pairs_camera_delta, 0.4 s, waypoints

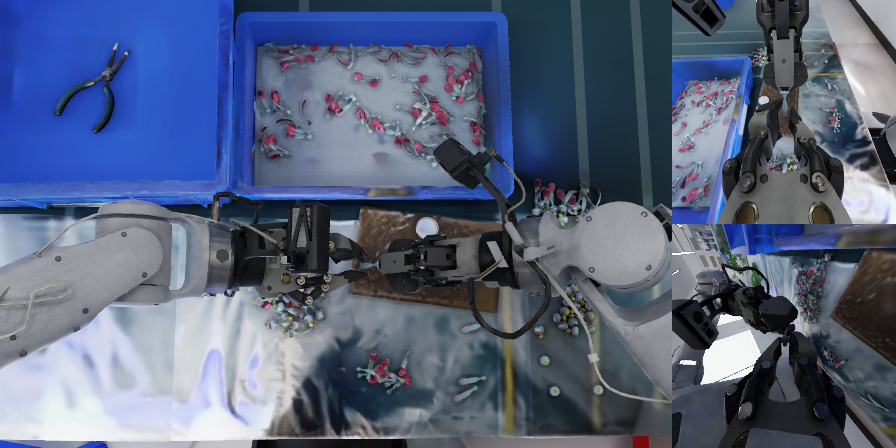R 58 45 757, -87 7 49, 49 14 86, 10. L 22 49 780, 93 6 36, -1 99 -15, 8. Camera 898, 0 -16 -99

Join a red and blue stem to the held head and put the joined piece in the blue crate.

R: position x=-6 y=+2 z=+4 rotation rx=-0.2 ry=+0.1 rz=+0.0 grip=-10 | L: position x=+0 y=+0 z=-1 rotation rx=+0.0 ry=+0.1 rz=+0.0 grip=-8
